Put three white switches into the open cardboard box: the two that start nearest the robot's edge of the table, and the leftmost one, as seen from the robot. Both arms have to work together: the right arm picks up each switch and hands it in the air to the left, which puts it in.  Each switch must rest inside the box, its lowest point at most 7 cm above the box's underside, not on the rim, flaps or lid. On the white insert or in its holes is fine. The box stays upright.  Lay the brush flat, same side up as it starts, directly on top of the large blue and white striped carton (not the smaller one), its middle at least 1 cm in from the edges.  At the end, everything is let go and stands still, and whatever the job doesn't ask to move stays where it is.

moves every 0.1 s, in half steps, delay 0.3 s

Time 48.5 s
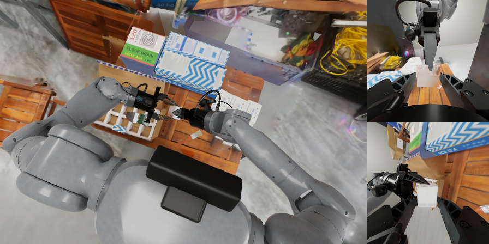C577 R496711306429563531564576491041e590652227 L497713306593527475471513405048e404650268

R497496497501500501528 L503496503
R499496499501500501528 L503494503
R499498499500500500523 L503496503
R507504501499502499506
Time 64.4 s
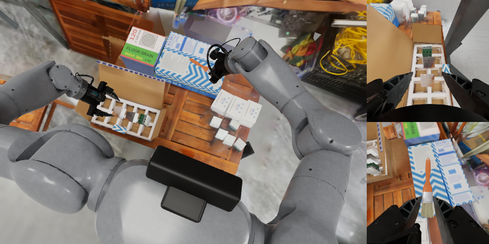C577 R531714351465591524557500582024e582629269 L433728315555582482469500405066e387619273

R500520500
R499526499
R499528499
R499528499
R499526499
R497526497
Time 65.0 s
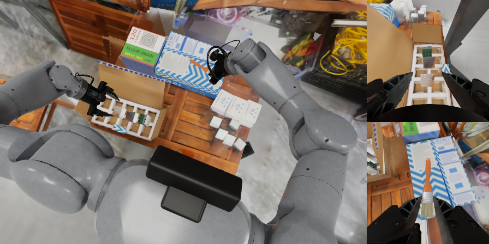C577 R531718351465590524557500582024e581631269 L433728315555582482469500405066e387619273

R497526497
R499528499
R499526499
R497526497
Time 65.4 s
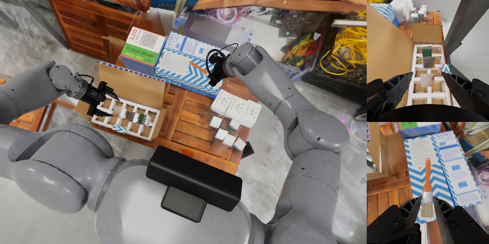C577 R531723351465590524557500582024e578633270 L433728315555582482469500405066e387619273

R497526497
R497524497
R499520499
R499512499500498500528
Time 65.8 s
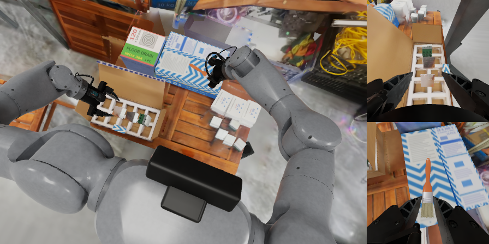C577 R531728351465590524557500582024e576635270 L433728315555582482469500405066e387619273

R499506499500498500528
R499504499499500499522
R499504499499500499505
R497502497
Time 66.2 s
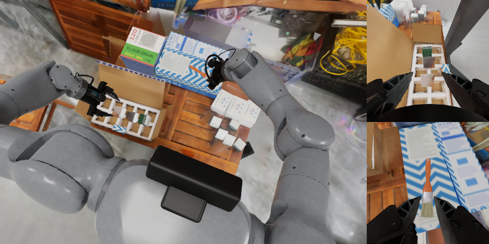C577 R531731351465590524556500583046e574636270 L433728315555582482469500405066e387619273

hold
R500492497
R504484496
R506476500
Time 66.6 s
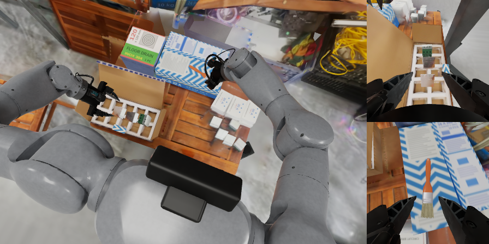C577 R530731351465591524556500583050e574636270 L433728315555582482469500405066e387619273

R507476501
R504476501
R504476501
R504474501
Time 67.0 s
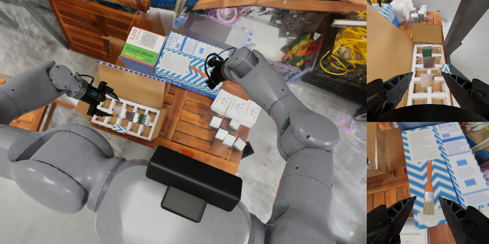C577 R530727351465591523556501583050e576634270 L433728315555582482469500405066e387619273

R506474500
R504476498
R504476498
R504486501
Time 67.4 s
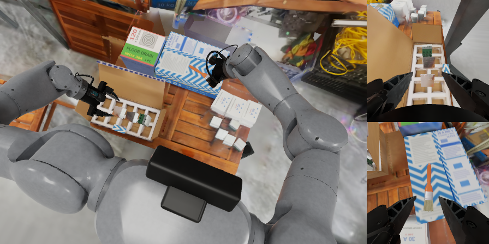C577 R531722350465591523556501583050e579632269 L433728315555582482469500405066e387619273

R503494503
hold
hold
hold
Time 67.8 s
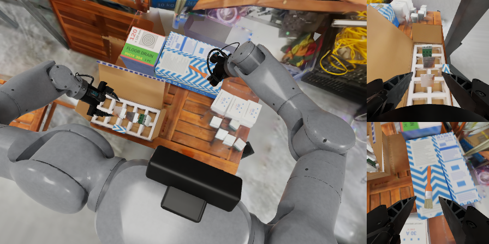C577 R531720350465591523556500583050e581631269 L433728315555582482469500405066e387619273

hold
hold
hold
hold
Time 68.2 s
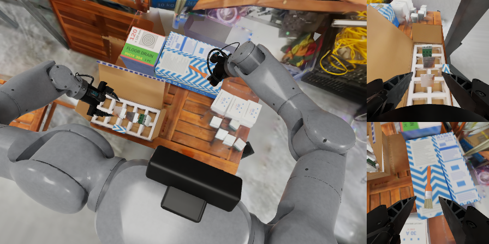C577 R531719350465591523556500583050e581631269 L433728315555582482469500405066e387619273

hold
hold
hold
hold
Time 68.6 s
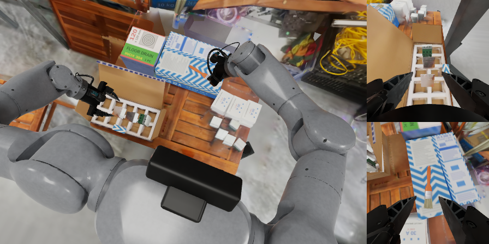C577 R531719350465591523556500583050e581631269 L433728315555582482469500405066e387619273

hold
hold
hold
hold
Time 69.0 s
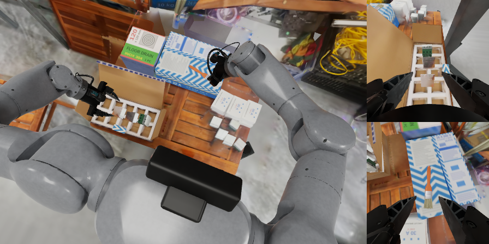C577 R531719350465591523556500583050e581631269 L433728315555582482469500405066e387619273

done
